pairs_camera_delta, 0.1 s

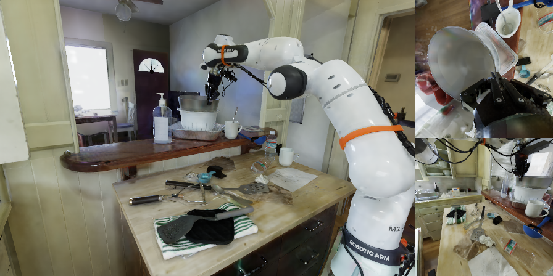R 10 -197 1152, -20 82 54, 45 57 -69, 7. Camera 488, 3 -96 -26

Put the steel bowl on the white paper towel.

position x=+12 y=-56 z=-32 rotation rx=+3.2 ry=-0.2 rz=+1.5 grip=-7
